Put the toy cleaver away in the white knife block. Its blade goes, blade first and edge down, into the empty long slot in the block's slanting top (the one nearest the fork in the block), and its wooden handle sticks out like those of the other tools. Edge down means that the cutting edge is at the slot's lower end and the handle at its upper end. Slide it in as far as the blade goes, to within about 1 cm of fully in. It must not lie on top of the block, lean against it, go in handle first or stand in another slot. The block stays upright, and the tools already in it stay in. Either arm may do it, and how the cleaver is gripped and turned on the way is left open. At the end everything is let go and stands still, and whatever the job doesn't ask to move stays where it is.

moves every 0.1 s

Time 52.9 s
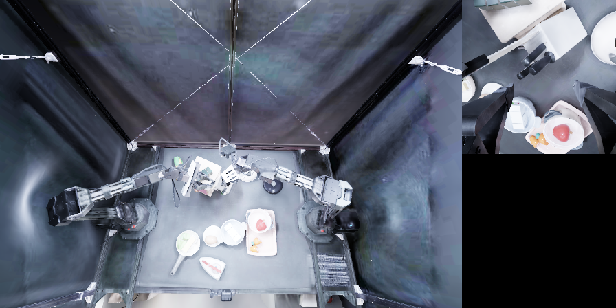C564 R505729336472595511582518554067 L481717323583556506465558427014

L506505504501500501490
L505500504
L504497504
L503495502
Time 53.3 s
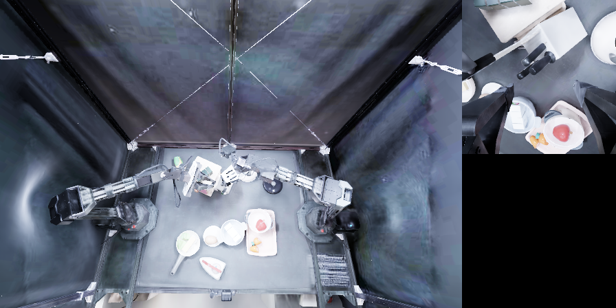C564 R505729336472595511582518554067 L482719324581558506464557426014

L503494502
L503495503
L503495502
L503495502
L503495502
L503495503
L503495503
L503495502
L503495502
L503495502
L503494502
L503495501
L503495502
L503496501501501499490
L502499500500501500490
L503501500500501501490
L504503501
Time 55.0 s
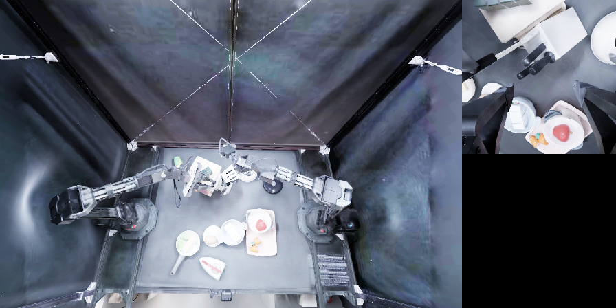C564 R505729336472595511582518554067 L482720324581559505463556426014

L504501502
L503498502
L503496502
L503496502
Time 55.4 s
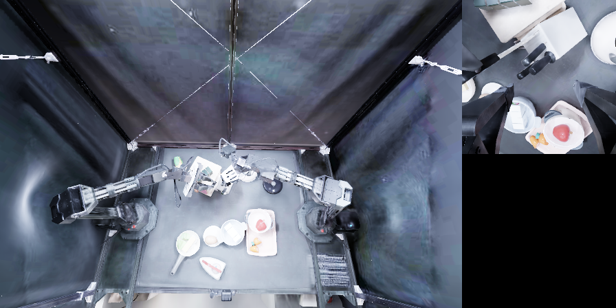C564 R505729336472595511582518554067 L482721324580559504463556426014

L503496501
L503496502
L503496502
L503496502
L502496501
L502496501
L502496501
L502496502
L502496501
L502500508499501498490
L502506514497502497490
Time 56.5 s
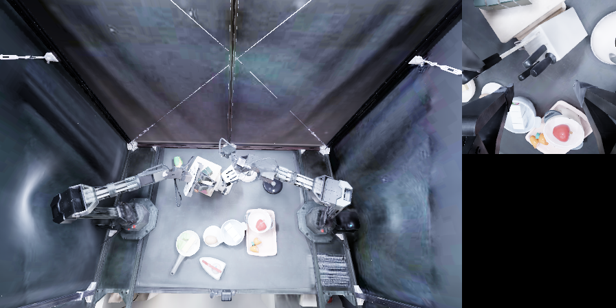C564 R505729336472595511582518554067 L482722325581559503462556427014

L503511520497501497490
L505515519497500498490
L506517516
L505519514
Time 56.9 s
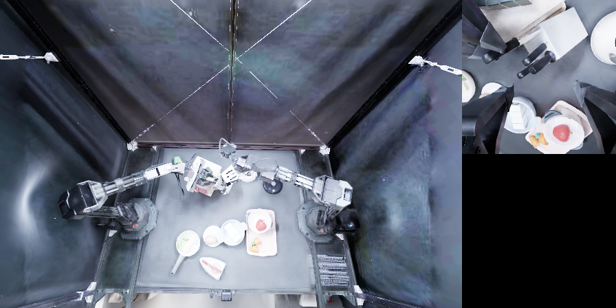C564 R505729336472595511582518554067 L484727330582558501462555426014

L505519513
L505519513
L504518512
L503517511
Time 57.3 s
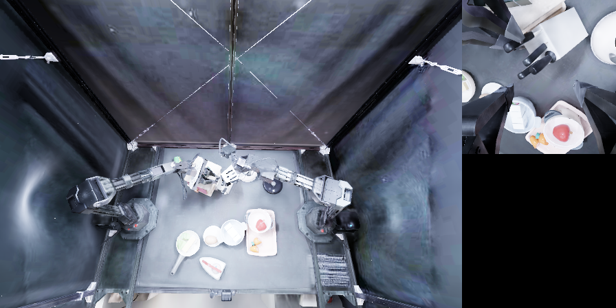C564 R505729336472595511582518554067 L486735335582558500461555426014

L502514510
L502511508
L501507507
L501505506
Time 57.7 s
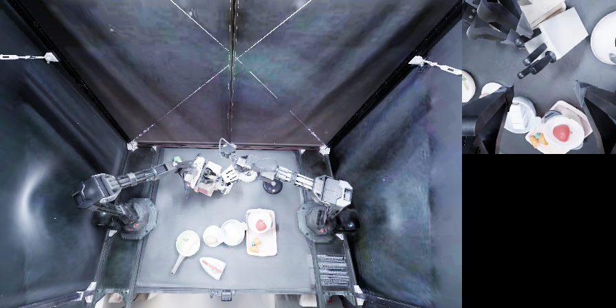C564 R505729336472595511582518554067 L486739337582558500462554425014

L500502504
L500499503
L500500503
L500500503
L499499503
L499499503
L499499503
L499499503
L499499503
L500499502
L500499502
hold
L500500503
L500499502
L500500503
L500500503501499500522
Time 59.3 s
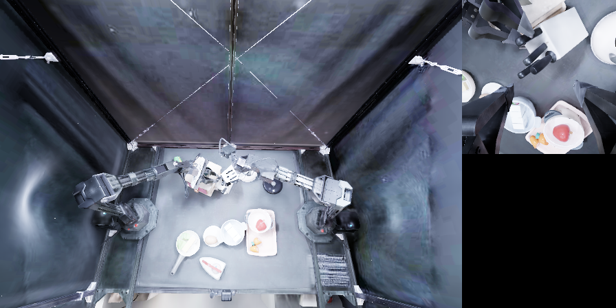C564 R505729336472595511582518554067 L487739337582557500462555426016

L500500503501499500522
L500500502500499500517
hold
L500499498
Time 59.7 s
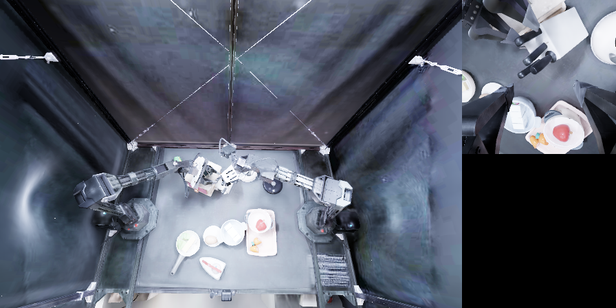C564 R505729336472595511582518554067 L486740338582558501462555425035

L501498499
L500499498
L501498498
L501498497
L496494496
L492490495
L485482494
L480476494
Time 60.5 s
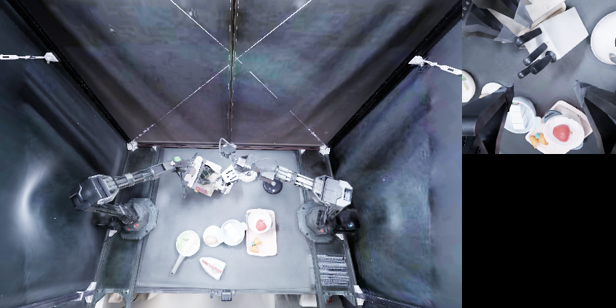C564 R505729336472595511582518554067 L483737338581558501462554425035

L477474494
L476474493
L480479494
L484483495
